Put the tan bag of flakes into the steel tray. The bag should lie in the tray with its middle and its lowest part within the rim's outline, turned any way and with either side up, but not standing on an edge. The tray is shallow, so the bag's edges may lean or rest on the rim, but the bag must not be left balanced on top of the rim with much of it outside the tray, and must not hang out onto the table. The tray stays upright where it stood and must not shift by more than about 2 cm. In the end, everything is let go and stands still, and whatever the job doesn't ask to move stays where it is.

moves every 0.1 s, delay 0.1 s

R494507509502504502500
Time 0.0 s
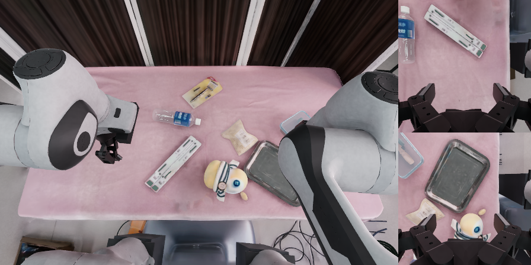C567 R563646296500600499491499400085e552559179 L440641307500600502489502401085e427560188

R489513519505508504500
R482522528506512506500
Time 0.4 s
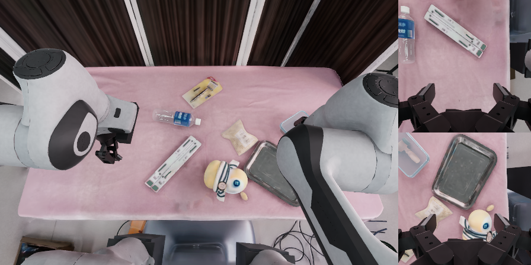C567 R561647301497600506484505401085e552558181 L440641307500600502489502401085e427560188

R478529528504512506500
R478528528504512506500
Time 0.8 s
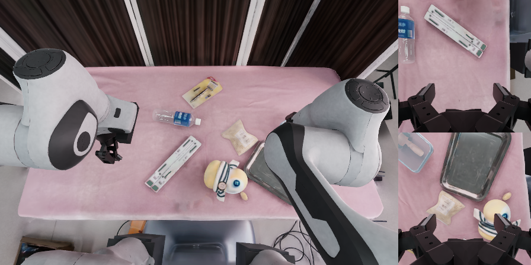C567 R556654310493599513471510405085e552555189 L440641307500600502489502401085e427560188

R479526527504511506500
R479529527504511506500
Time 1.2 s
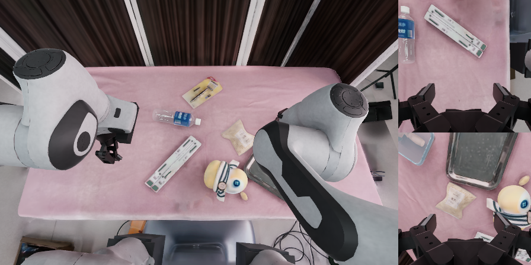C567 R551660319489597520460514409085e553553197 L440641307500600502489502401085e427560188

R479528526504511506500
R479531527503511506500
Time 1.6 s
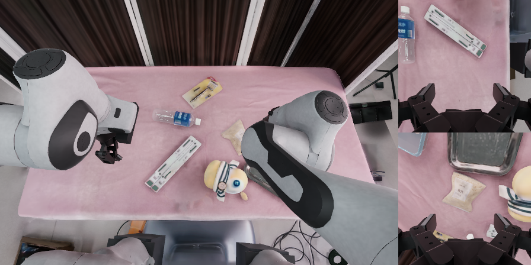C567 R545666326486595528449517416085e553551208 L440641307500600502489502401085e427560188

R481529528504511506500
R481533528504511505500
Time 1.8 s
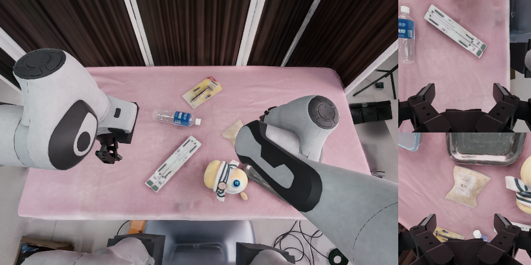C567 R543670330484593533443518420085e553551214 L440641307500600502489502401085e427560188

R481536530505513506500
R480540534506514507500
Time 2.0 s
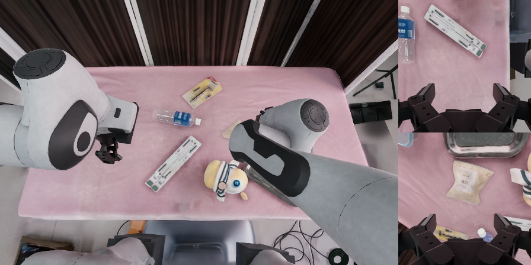C567 R540673334483592536437518424085e553551220 L440641307500600502489502401085e427560188

R485535527504510504500
R491535524503508503500
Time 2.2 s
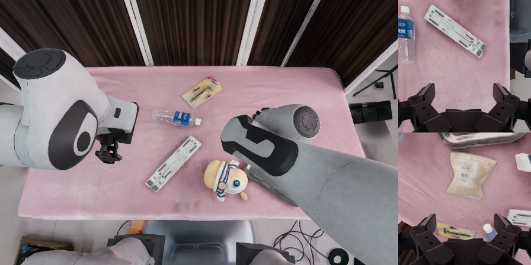C567 R537677337482590541431518430085e552552227 L440641307500600502489502401085e427560188

R495531519503507502500
R498530518504507502500
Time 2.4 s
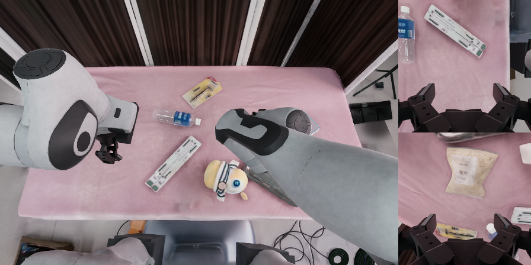C567 R536681339481589543428517433085e550553233 L440641307500600502489502401085e427560188

R495531516504507501500
R495532516503507501500
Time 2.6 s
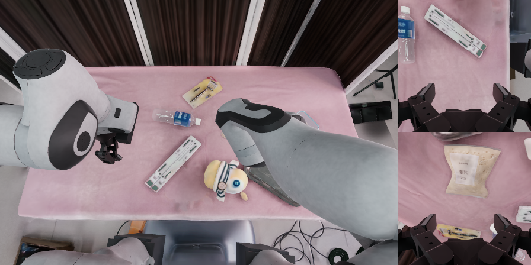C567 R535685341481587546425517436085e548555238 L440641307500600502489502401085e427560188

R494532516503506501500
R497527515502505500500
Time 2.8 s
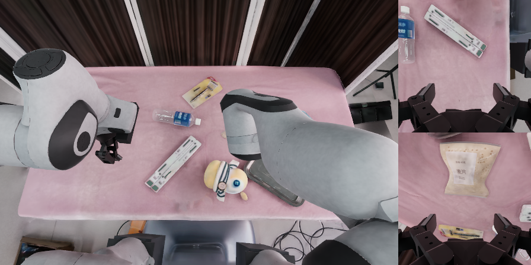C567 R534688342481585548422517440085e547556243 L440641307500600502489502401085e427560188

R499531513502505499500
R501534511502506500500
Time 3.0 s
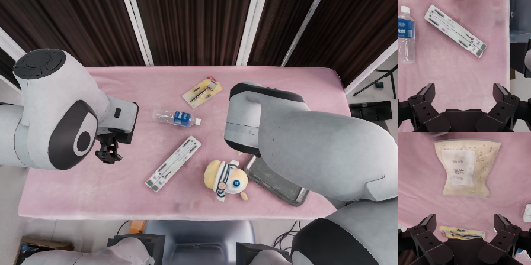C567 R533691343481584550420517442085e546558247 L440641307500600502489502401085e427560188

R500536508502506500500
R499534508503505501500
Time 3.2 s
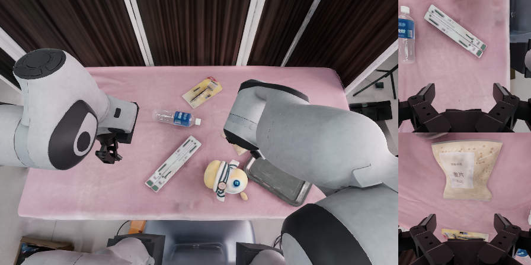C567 R534695343483584552418517446085e545560250 L440641307500600502489502401085e427560188

R500527508502503500500
R500523507
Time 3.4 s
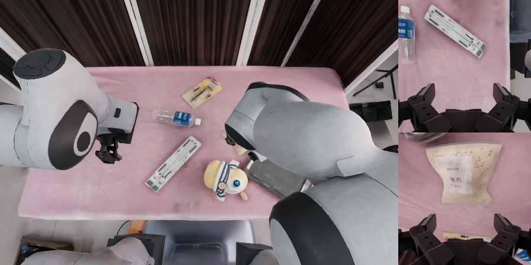C567 R534699344483583553416516448085e543562253 L440641307500600502489502401085e427560188

R500519507
R499518506
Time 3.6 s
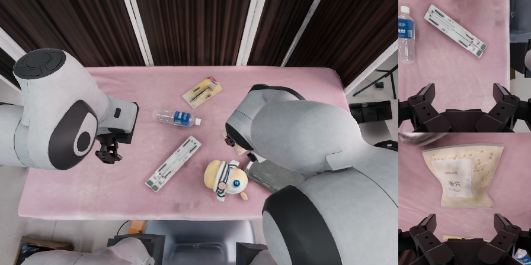C567 R534701344484583554416516449085e541563255 L440641307500600502489502401085e427560188

R499518505
R499518504
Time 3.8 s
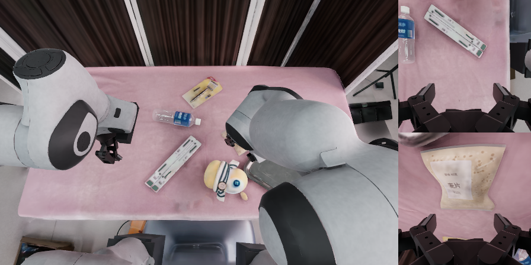C567 R534703344484583554416517449085e541564256 L440641307500600502489502401085e427560188

R499518504
R499517504
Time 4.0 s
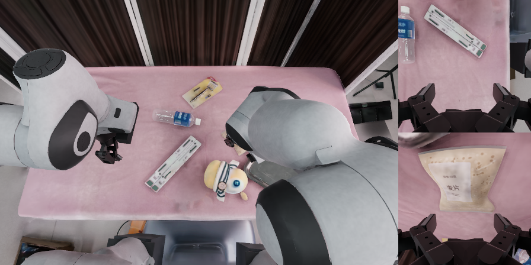C567 R534704344484583554416516449085e540564257 L440641307500600502489502401085e427560188

R499514504
R499511504e488507507
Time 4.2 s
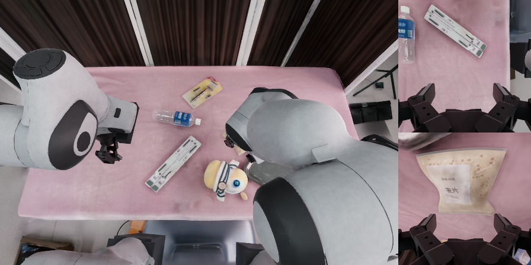C567 R534706344484583554416516449085e539565257 L440641307500600502489502401085e427560188

R500509504e489506505
R499507504
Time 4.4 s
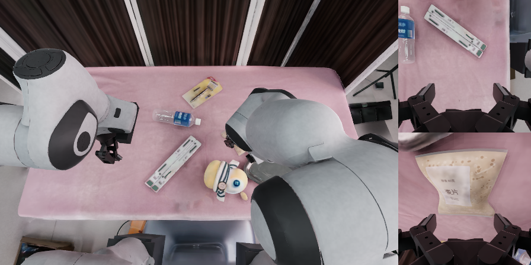C567 R534706344484583554416517449085e539565258 L440641307500600502489502401085e427560188

R498507503
R499507503
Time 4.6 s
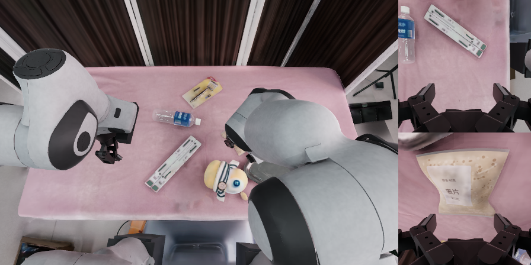C567 R534706344484583554416518448085e538565258 L440641307500600502489502401085e427560188

R499507503
R500506502
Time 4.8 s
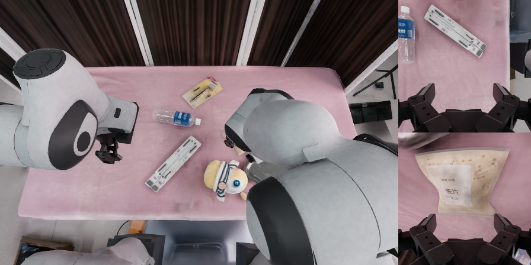C567 R534707345484583554416518448085e537566258 L440641307500600502489502401085e427560188

R500504502
hold
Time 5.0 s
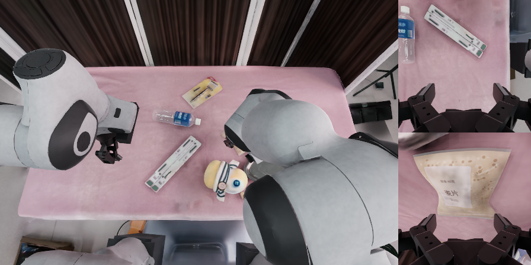C567 R534708345484583554416518448085e537566259 L440641307500600502489502401085e427560188

hold
hold
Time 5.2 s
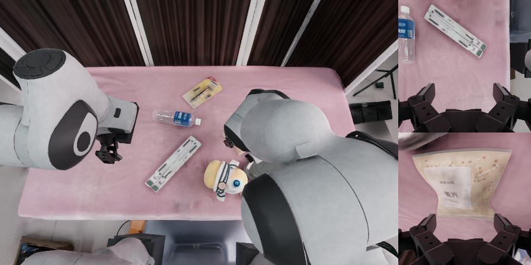C567 R534709345484583554416517449085e536567259 L440641307500600502489502401085e427560188

R500498499
R500498499
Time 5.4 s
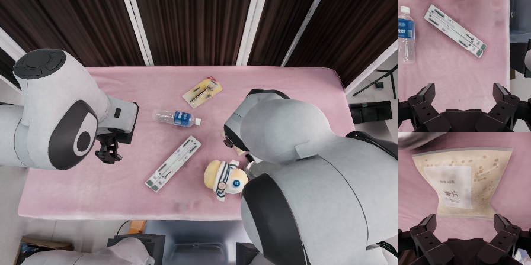C567 R534708346484583554416517449085e536567259 L440641307500600502489502401085e427560188

R500498499
R500498499
R500498499
R500498499
R500498499
R500498499
R500498499
R500498499
R500498499
R500498499
R500498499
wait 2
R500500498
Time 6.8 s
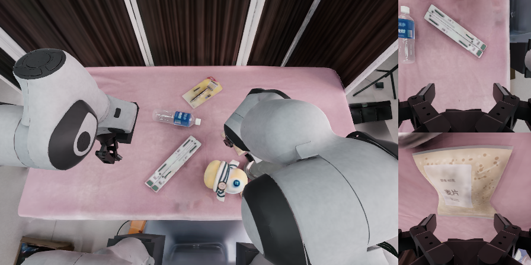C567 R533708346484582554416517449085e536567259 L440641307500600502489502401085e427560188

R500501497
R500501498
hold
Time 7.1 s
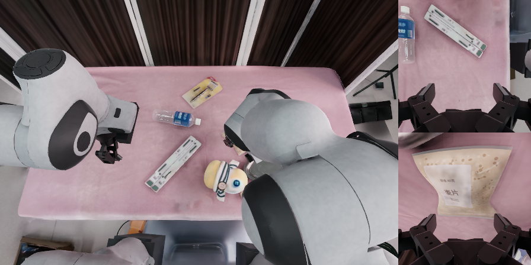C567 R533708346484583554416517449085e536567259 L440641307500600502489502401085e427560188

hold
hold
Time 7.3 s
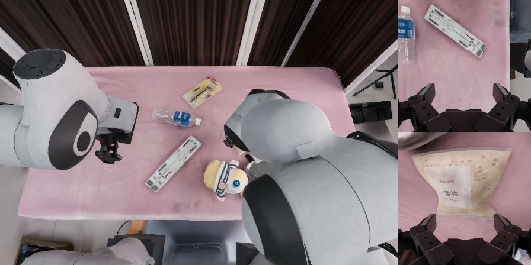C567 R534708345484583554416517449085e536567259 L440641307500600502489502401085e427560188

hold
R501504498
R502508496
R502512496
R502514498
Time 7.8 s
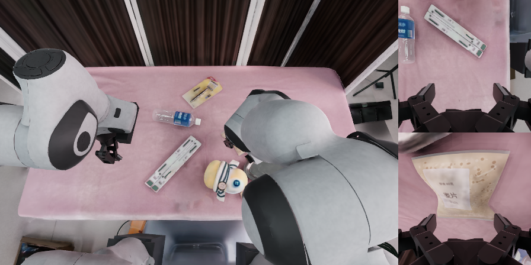C567 R534709344484583554415517449085e537567259 L440641307500600502489502401085e427560188

R501516501
R501517503
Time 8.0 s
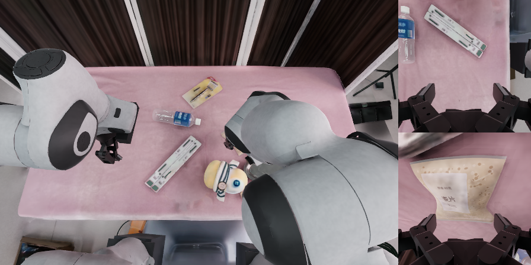C567 R534709343484583554415517450085e536567259 L440641307500600502489502401085e427560188

R502518504
R502517504e485512509
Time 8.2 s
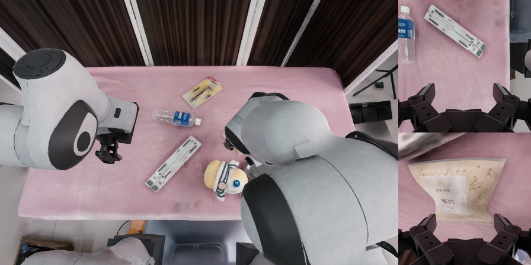C567 R534710343484583554415517450085e536567260 L440641307500600502489502401085e427560188

R503516506e485511508
R503514506
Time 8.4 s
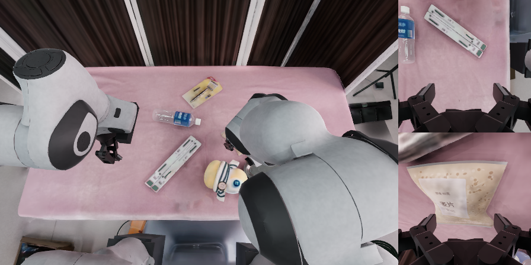C567 R534712343484583554415517449085e535568260 L440641307500600502489502401085e427560188

R503513506
R505512507
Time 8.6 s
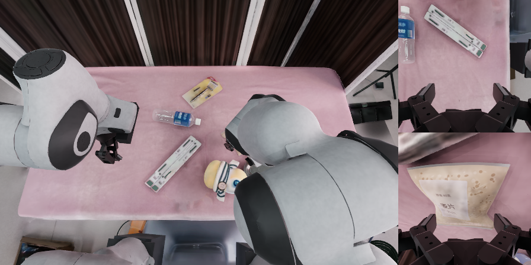C567 R534712343485583554416518449085e534568260 L440641307500600502489502401085e427560188

R507511508
R507511509499501501500
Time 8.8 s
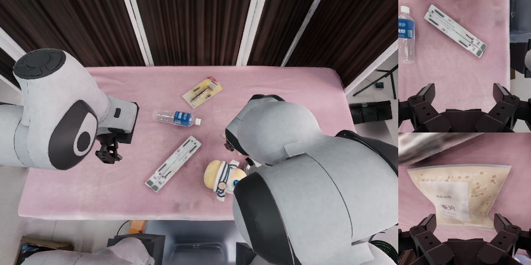C567 R535713343485583554416518449085e534568260 L440641307500600502489502401085e427560188

R507512510498501503500
R507513510497501505500
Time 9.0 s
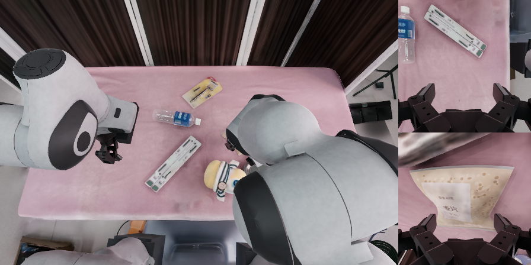C567 R536713344485583554415517450085e534569261 L440641307500600502489502401085e427560188

R508514511496502507500
R507514510495502508500
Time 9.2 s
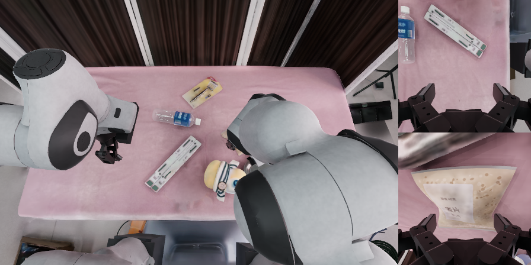C567 R537713344484583553415515450085e535569261 L440641307500600502489502401085e427560188

R505514510495502509500
R503514509495501509500
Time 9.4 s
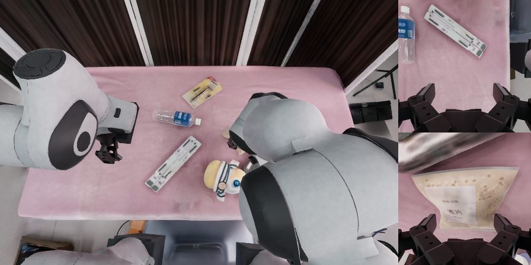C567 R538714345481583552414511451085e537569262 L440641307500600502489502401085e427560188

R502512508495501508500
R501510506496500508500
